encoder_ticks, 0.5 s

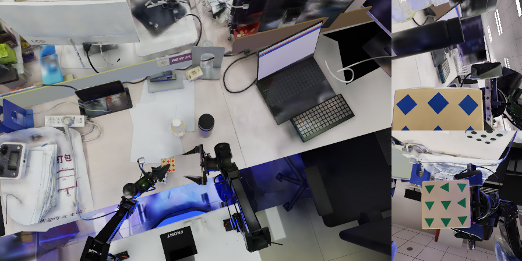R joints 3 78 56 -27 -63 122, 310 -140 214, 27 90 -34, -96 21 -20, 87. L joints -38 101 48 52 28 -72, 335 -64 184, 39 -92 -4, -22 -14 97, 57. Camera 206 -150 1444, 19 -6 -98, -29 -96 0
2082,2932,2684,1743,1328,3433,87,1611,3203,2589,2644,2371,1224,57

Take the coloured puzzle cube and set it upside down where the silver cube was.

2195,2978,2640,1977,1426,3581,88,1611,3202,2589,2644,2371,1224,16
